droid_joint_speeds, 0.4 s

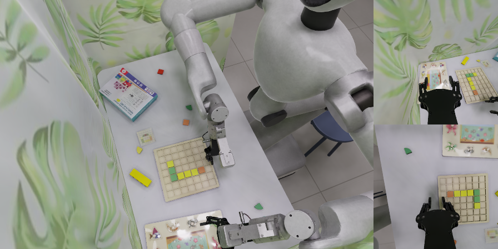R joints 72 13 -104 -100 79 50 -11, 280 138 73, 4 42 -91, 100 -9 1, 35. L joints 30 56 -31 -122 -65 48 1, 428 378 242, 78 -14 -60, -17 -99 1, 71. Camera 482 351 985, -14 -39 -91, -94 34 0

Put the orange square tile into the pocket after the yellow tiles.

done
